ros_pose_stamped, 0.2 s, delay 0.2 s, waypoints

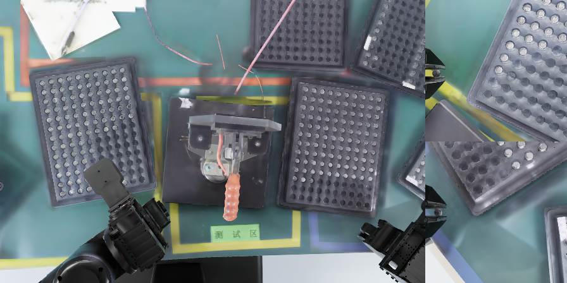R 116 -395 43, -2 0 -100, -65 -76 1, 8. L 167 63 45, -1 0 -100, 57 -82 -1, 8. Camera 300 1 874, 2 -8 -100, 0 -100 8
right_pose: {position: {x: 0.1162, y: -0.3951, z: 0.0435}, orientation: {x: 0.939, y: -0.344, z: -0.007, w: 0.005}}
right_gripper: {position: 0.0084}
left_pose: {position: {x: 0.1670, y: 0.0629, z: 0.0455}, orientation: {x: -0.955, y: -0.298, z: 0.006, w: 0.001}}
left_gripper: {position: 0.0082}

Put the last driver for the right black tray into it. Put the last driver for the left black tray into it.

right_pose: {position: {x: 0.1814, y: -0.3395, z: 0.0481}, orientation: {x: 0.940, y: -0.340, z: 0.003, w: -0.001}}
right_gripper: {position: 0.0013}
left_pose: {position: {x: 0.2717, y: 0.0954, z: 0.0433}, orientation: {x: -0.953, y: -0.304, z: -0.005, w: -0.001}}
left_gripper: {position: 0.0018}
